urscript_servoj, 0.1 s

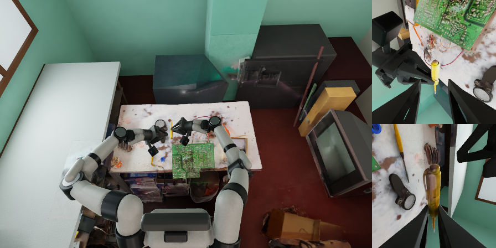R joints -40 16 -32 -65 -59 -60 -18, 536 54 200, 13 86 -49, 7 48 87, 13. L joints -53 57 -57 -96 -45 -42 -10, 476 100 235, 29 -72 -63, -7 64 -76, 37. Camera -83 -45 1239, 53 2 -85, 0 -100 -3
servoj([-0.6993, 0.2826, -0.5536, -1.1259, -1.0359, -1.0498, -0.3142]) # right
rq_move(219) # right
servoj([-0.9252, 1.0003, -0.9933, -1.6748, -0.7865, -0.7269, -0.1792]) # left
rq_move(149) # left

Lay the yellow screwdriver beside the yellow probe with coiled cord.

servoj([-0.7024, 0.2814, -0.5519, -1.1252, -1.0334, -1.0470, -0.3071]) # right
rq_move(255) # right
rq_move(146) # left
